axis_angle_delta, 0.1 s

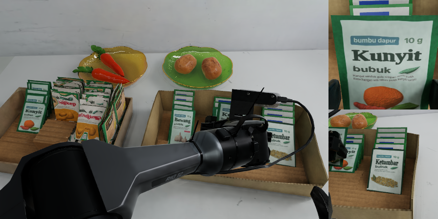R 178 -280 140, 96 7 -27, 5 -100 -8, 100. L 371 -133 84, 69 -16 -71, -22 -98 1, 75. Camera 6 22 530, 70 1 -72, -1 -100 -2

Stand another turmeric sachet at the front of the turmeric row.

right position: 0.0 0.0 0.0
left position: 2.7 -0.7 -3.3; rotation: -0.01 -0.70 0.71 1.9; gripper: 7.1
